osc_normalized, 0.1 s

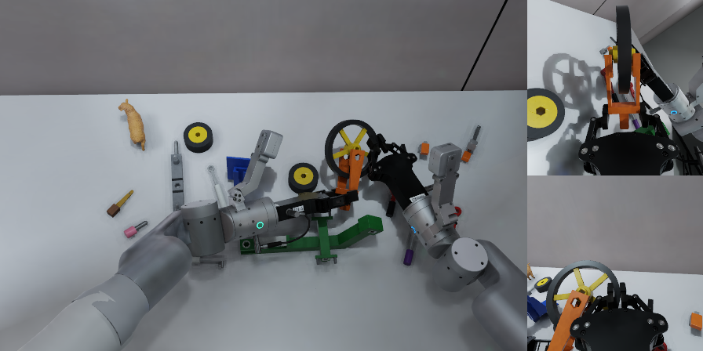R 639 -115 104, 90 43 -6, 41 -89 -20, 10. L 551 -52 74, 35 -90 -25, -46 -40 79, 44. Camera 110 81 1052, 44 0 -90, 1 -100 0

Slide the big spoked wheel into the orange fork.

[-0.015, 0.000, -0.009, 0.000, 0.000, 0.000, 1.00, 0.000, 0.000, 0.000, 0.000, 0.000, 0.000, 1.00]
